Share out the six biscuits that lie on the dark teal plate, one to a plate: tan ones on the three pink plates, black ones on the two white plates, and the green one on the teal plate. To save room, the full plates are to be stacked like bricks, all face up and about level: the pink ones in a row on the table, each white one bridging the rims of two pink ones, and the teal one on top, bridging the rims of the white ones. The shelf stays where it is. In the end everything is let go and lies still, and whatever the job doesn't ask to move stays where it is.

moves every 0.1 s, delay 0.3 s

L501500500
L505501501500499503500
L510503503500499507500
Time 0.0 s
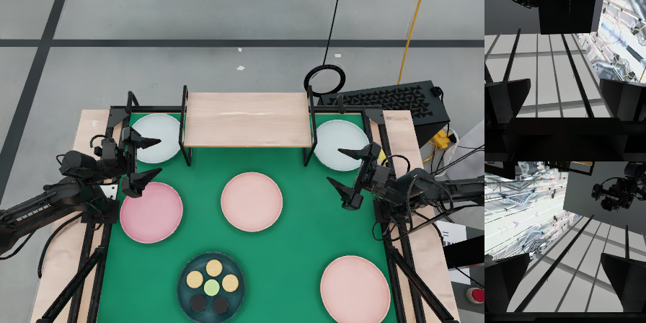C565 R561691338410483540458516411080 L451684343596474513487504599080

L515506504501499511500
L520508504502498514500
L525512503504498518500
L529517502505499521500
L532522499508501524500
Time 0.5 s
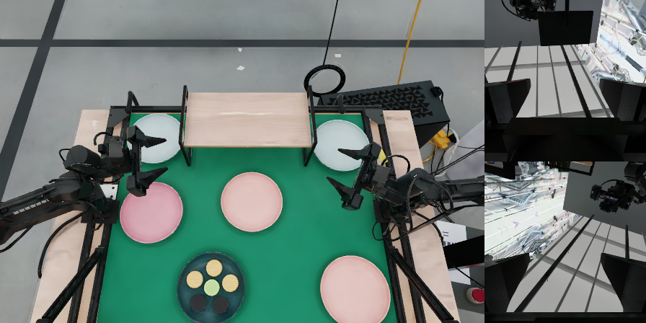C565 R561691338410483540458516411080 L455685344598484514486502599080

L534528494511503527500
L534533490514504529500
L533536486517506530500
L531540482519509531500
L528543479521512531500
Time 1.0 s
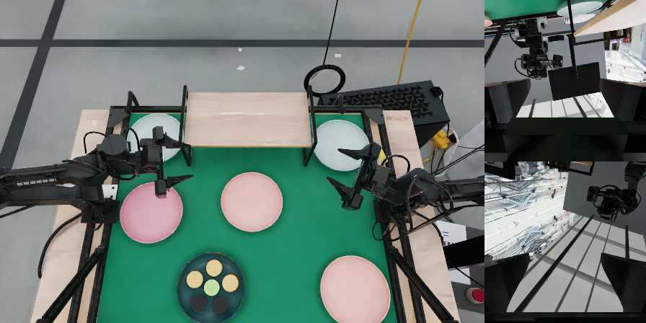C565 R561691338410483540458516411080 L470697343596524513491483598080

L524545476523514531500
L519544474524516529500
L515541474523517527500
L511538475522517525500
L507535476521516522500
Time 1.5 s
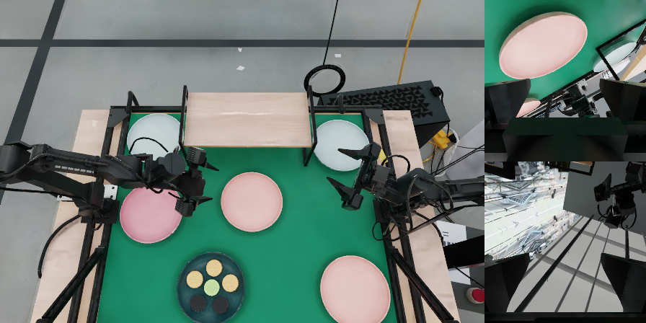C565 R561691338410483540458516411080 L484718332574566513527453584080

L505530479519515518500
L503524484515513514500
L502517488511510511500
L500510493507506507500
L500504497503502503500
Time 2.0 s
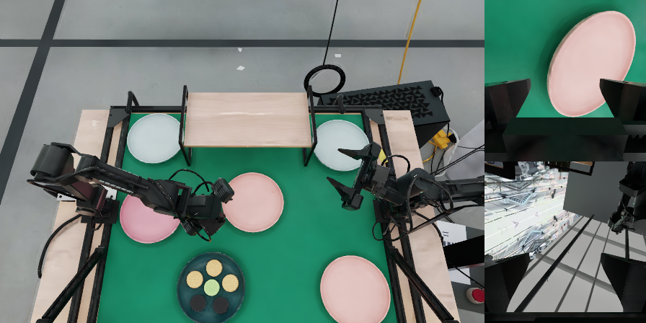C565 R561691338410483540458516411080 L487735321550584521567447551080

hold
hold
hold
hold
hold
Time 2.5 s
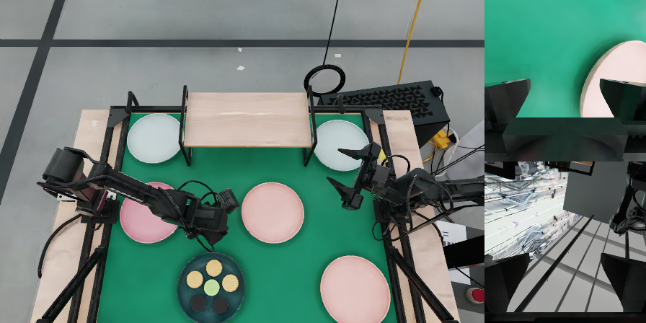C565 R561691338410483540458516411080 L488739318545586525575449541080

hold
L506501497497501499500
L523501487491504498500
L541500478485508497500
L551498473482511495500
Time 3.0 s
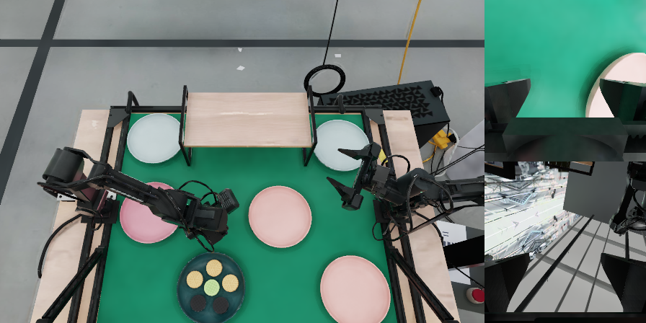C565 R561691338410483540458516411080 L488739318545586525575449541080

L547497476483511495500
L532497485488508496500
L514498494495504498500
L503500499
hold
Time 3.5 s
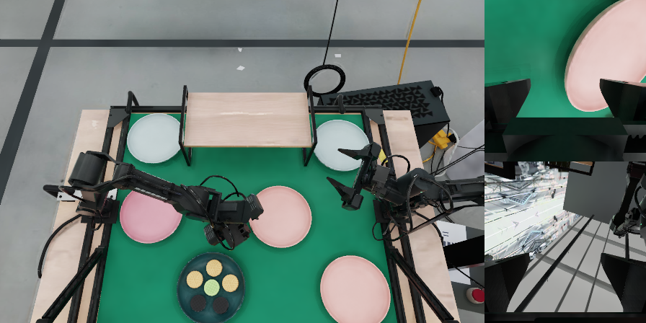C565 R561691338410483540458516411080 L507739308552586496578455544080

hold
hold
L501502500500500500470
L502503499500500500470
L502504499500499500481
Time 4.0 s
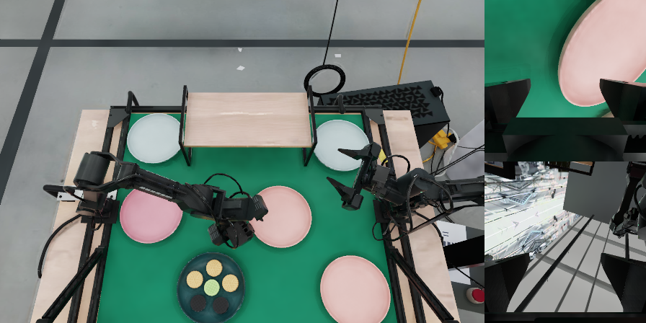C565 R561691338410483540458516411080 L509739307552585493578455544080

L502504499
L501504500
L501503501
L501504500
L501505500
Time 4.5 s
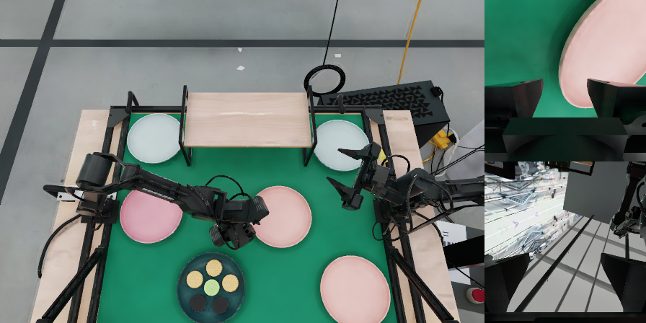C565 R561691338410483540458516411080 L510741307552585494578455544050

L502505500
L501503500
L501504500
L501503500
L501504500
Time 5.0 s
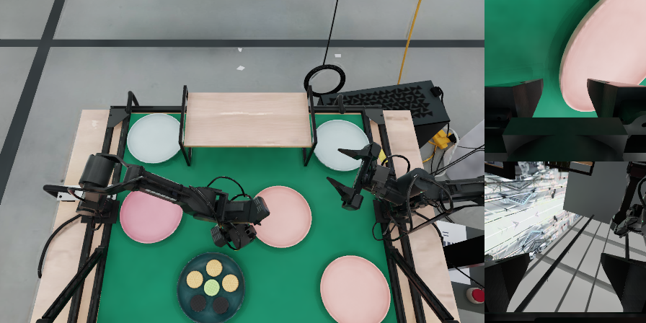C565 R561691338410483540458516411080 L511743307552585494578455544050

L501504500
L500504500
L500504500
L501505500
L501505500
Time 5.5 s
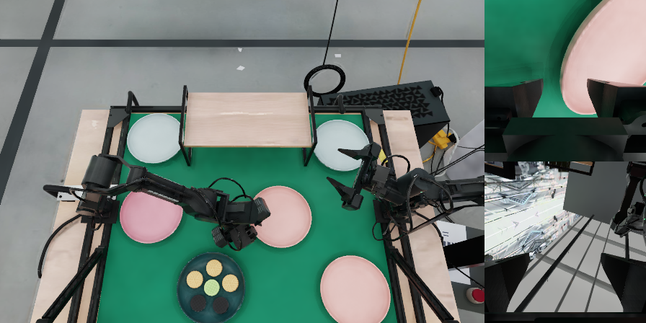C565 R561691338410483540458516411080 L511744307552585494578455544050

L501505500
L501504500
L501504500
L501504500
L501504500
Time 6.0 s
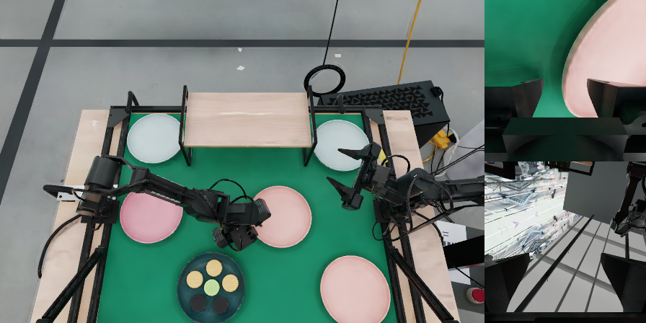C565 R561691338410483540458516411080 L512746307552585494578455544050

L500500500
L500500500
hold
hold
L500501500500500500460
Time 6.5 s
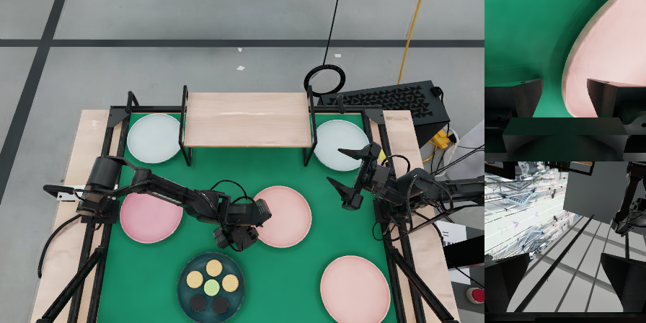C565 R561691338410483540458516411080 L512747307553585494578455544050

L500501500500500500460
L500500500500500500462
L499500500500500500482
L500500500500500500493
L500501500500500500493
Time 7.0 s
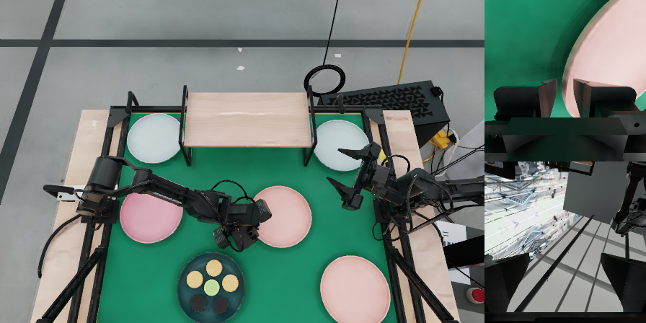C565 R561691338410483540458516411080 L512747307552585494578455544018

L500500500500500500493
L500491500504500493493
L500482501507500487493
L500487500506500490493
L501495501502500497494
hold
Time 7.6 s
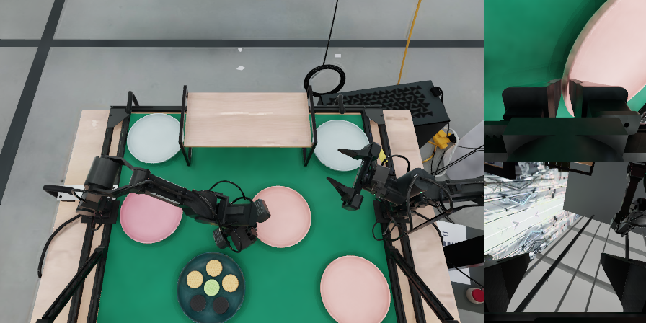C565 R561691338410483540458516411080 L512746307557582496575450542007

hold
hold
hold
L495498498500499500494
L480498493499496501494
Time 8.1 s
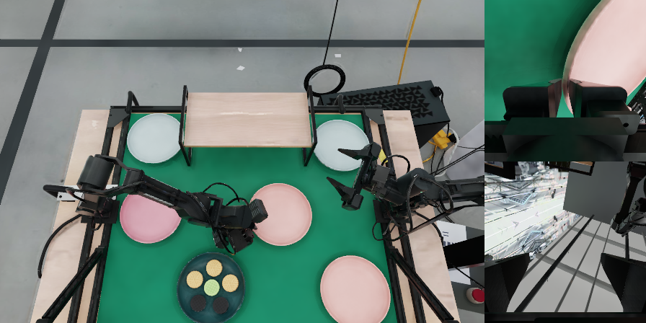C565 R561691338410483540458516411080 L512744307561579499573444540006

L461498488498493502494
L445499488498490503494
L436500491499488503494
L433503496499488502494
L439504502500489500494
L451505505500491500494
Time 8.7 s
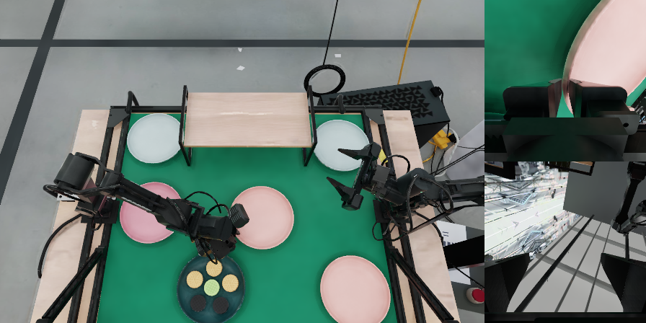C565 R561691338410483540458516411080 L496742302559581504569447548006

L470503504500494500494
L488501502
L497500501
hold
hold
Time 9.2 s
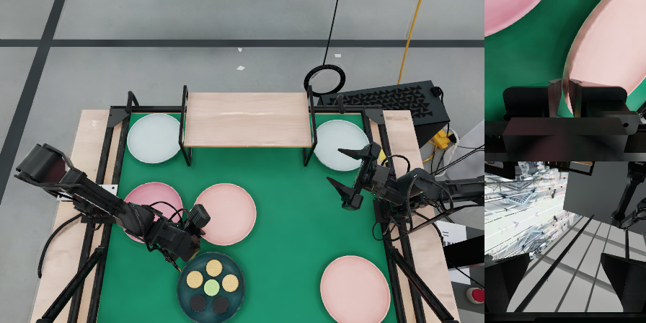C565 R561691338410483540458516411080 L473743303557581513562447558006

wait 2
L500504500
L501507499
L500508500
L500508500
L500506500
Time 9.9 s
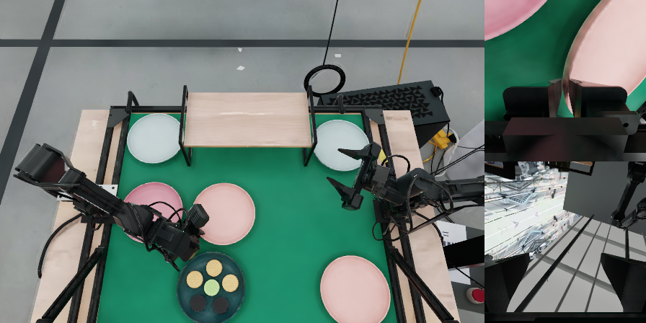C565 R561691338410483540458516411080 L472743303558581513561447559006

L500505500
L500503500
L500503500
L500501500501501500520
L500501500501501500520
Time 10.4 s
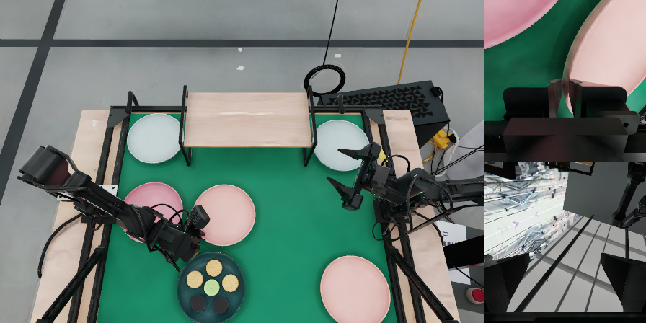C565 R561691338410483540458516411080 L472746303558581513561447559006

L500501501500500500515
hold
hold
hold
hold
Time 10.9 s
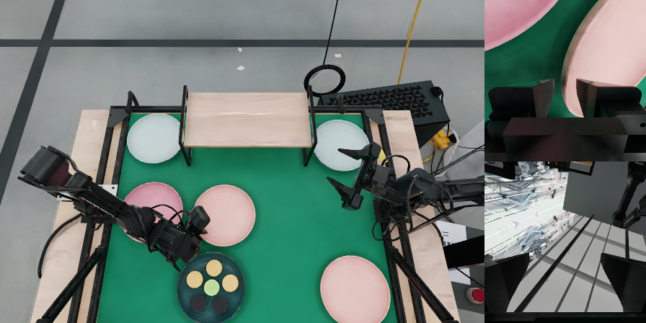C565 R561691338410483540458516411080 L472747303558580513561446558024

L492486498500500500512
L483473496500500500512
L486466489499497500534
L492466485498493500528
L498471479497489499517
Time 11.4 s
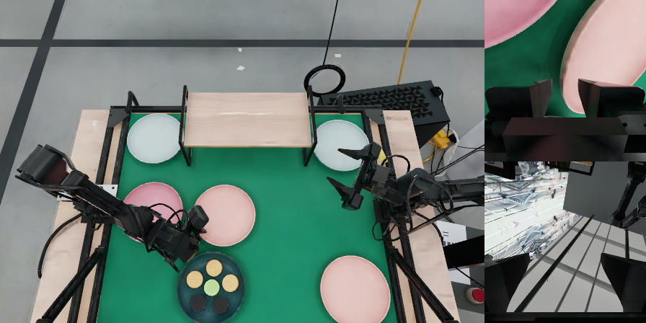C565 R561691338410483540458516411080 L472745303558580513561446558029

L499479477497488499500
L501489484498492499500
L501497495
hold
hold
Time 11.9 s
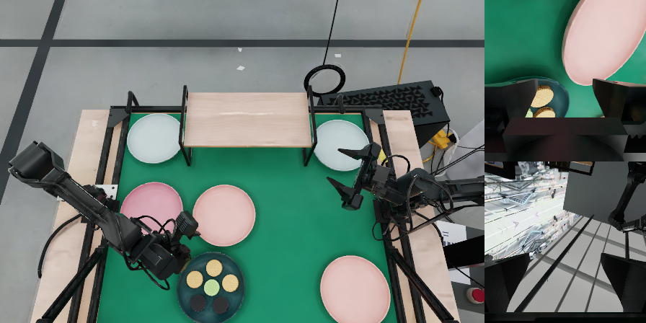C565 R561691338410483540458516411080 L467730294556581518552448568063

hold
L500503495496499501500
L501510483486497502500
L501518468475493505500
L500523457469491508500
L499521454468490510500
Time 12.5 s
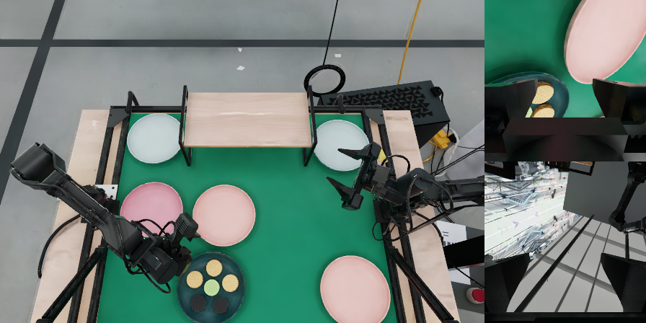C565 R561691338410483540458516411080 L467730293556581519551449569063

L498516460472491510500
L498509473482494507500
L499503489493498503500
L501500498
hold
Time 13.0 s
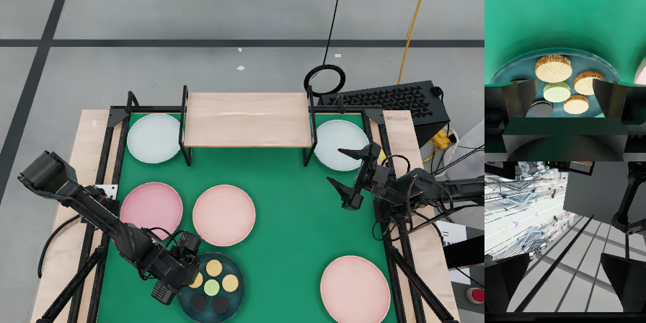C565 R561691338410483540458516411080 L466740274544589486542494591063

hold
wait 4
L501502499
L501506499499499500500
L500508499
L500509500
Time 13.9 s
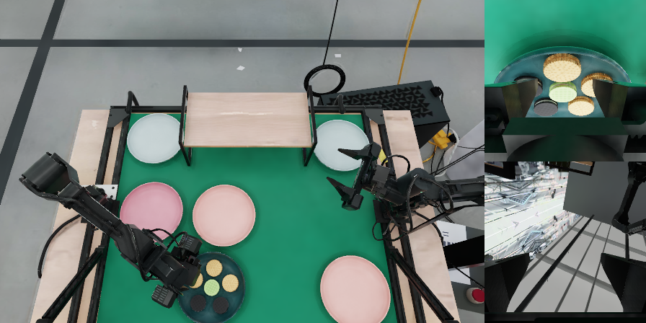C565 R561691338410483540458516411080 L466741271542589481540501592063

L501508500
L500509499
L500508500
L500506500
L500504500
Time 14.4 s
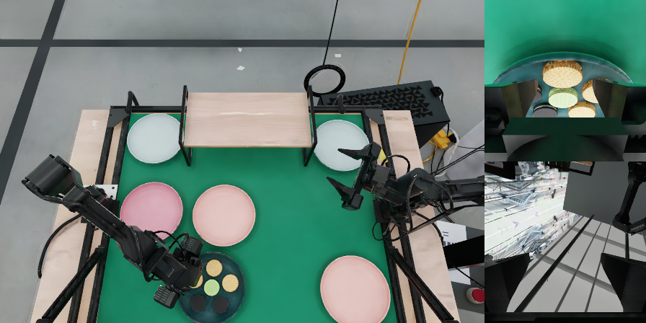C565 R561691338410483540458516411080 L467745271542589481539501592063

L500503500
L499502500500500500468
L499501500500501500468
L499501501500501500479
L499501501500500500486
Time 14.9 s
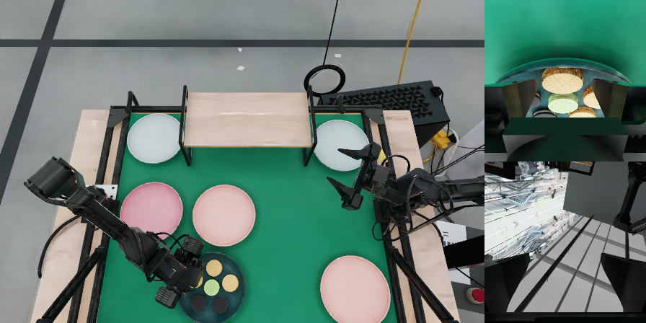C565 R561691338410483540458516411080 L467747271542589481539501592057

L500501500500500500486
L499500500500500500486
L501491503500499500490
L504481505500497500490
L511474513500491500490
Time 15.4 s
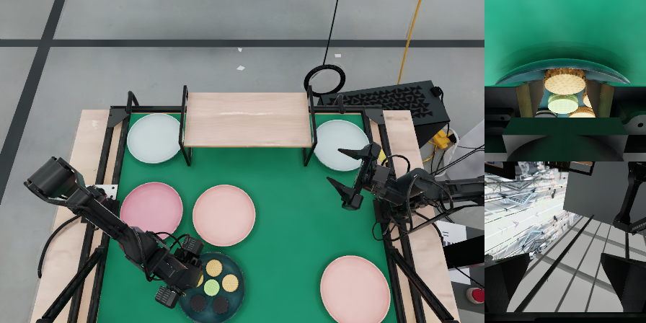C565 R561691338410483540458516411080 L467747271542589480540501592046

L517473521500486500490
L512483515500490500490
L505493505500497499490
hold
hold
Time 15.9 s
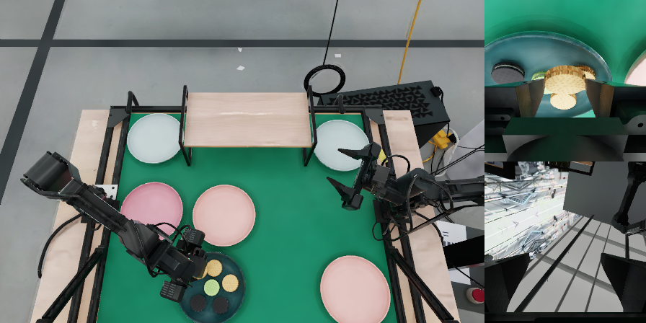C565 R561691338410483540458516411080 L471738277543589487528501596046

L507501511499493500490
L524505540499477501490
L539509575500459501490
L540512597500449501490
L530511595500451499490
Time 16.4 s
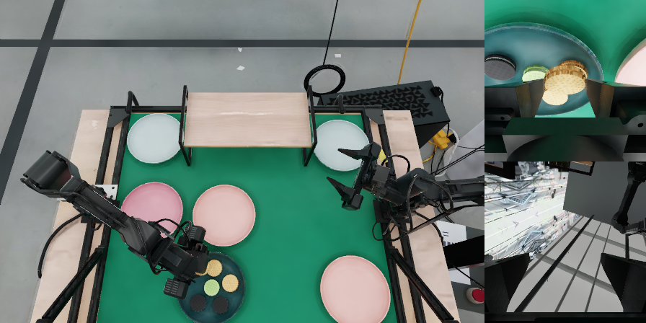C565 R561691338410483540458516411080 L472737278544589488525501597046

L516507567501466499490
L505503528501486500490
L501500504
hold
hold
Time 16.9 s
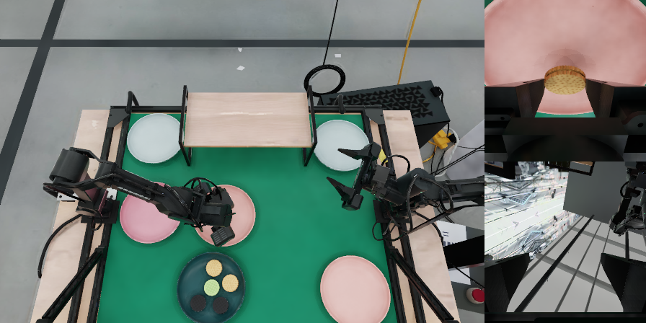C565 R561691338410483540458516411080 L488742318540589522452500588046

hold
L501504500
L502508500500500499490
L501511501
L500511500
L499509500
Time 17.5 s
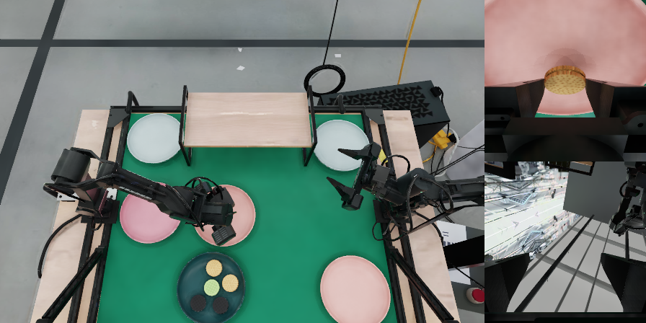C565 R561691338410483540458516411080 L488743319540589522451500587046

L500508500
L500504500500500500514
L500502500500500500513
L499501500500500500510
hold
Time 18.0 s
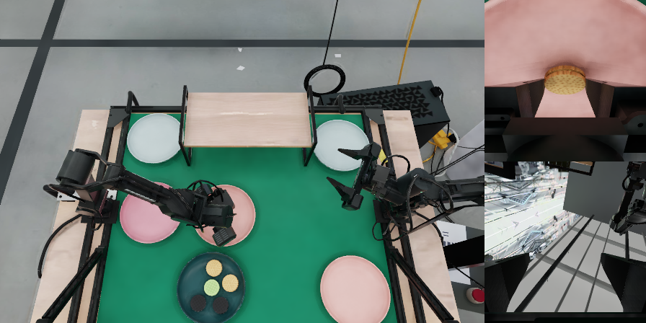C565 R561691338410483540458516411080 L488748318540589522451500587046

L498484499500499501505
L499466498500499500505
L497462486500493501500
L494469474501487503500
L493475469501485503500
